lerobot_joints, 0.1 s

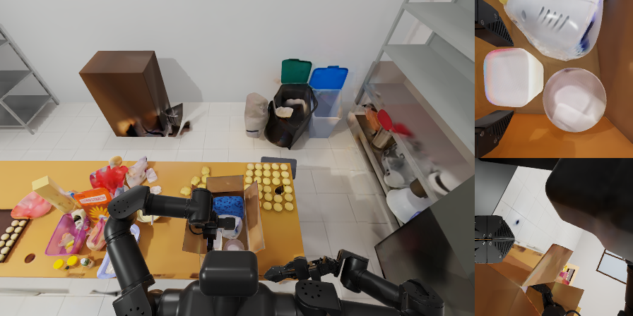R joints -57 -103 105 -126 -20 -49 38, 148 -147 198, -13 92 -36, 90 26 35, 0. L joints -114 33 -112 -124 89 72 -10, 313 100 125, 0 2 -100, -100 2 0, 95. Camera -65 -40 1228, 63 2 -77, 2 -100 -1
{"right_j1.pos": -57.0, "right_j2.pos": -102.8, "right_j3.pos": 105.5, "right_j4.pos": -125.6, "right_j5.pos": -19.9, "right_j6.pos": -49.3, "right_j7.pos": 37.7, "right_grip.pos": 0, "left_j1.pos": -114.2, "left_j2.pos": 32.9, "left_j3.pos": -112.1, "left_j4.pos": -124.4, "left_j5.pos": 88.7, "left_j6.pos": 72.4, "left_j7.pos": -10.0, "left_grip.pos": 89}

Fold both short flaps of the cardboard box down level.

{"right_j1.pos": -57.0, "right_j2.pos": -102.8, "right_j3.pos": 105.5, "right_j4.pos": -125.6, "right_j5.pos": -19.9, "right_j6.pos": -49.3, "right_j7.pos": 37.7, "right_grip.pos": 0, "left_j1.pos": -119.4, "left_j2.pos": 33.4, "left_j3.pos": -109.0, "left_j4.pos": -125.1, "left_j5.pos": 90.8, "left_j6.pos": 74.8, "left_j7.pos": -14.3, "left_grip.pos": 89}
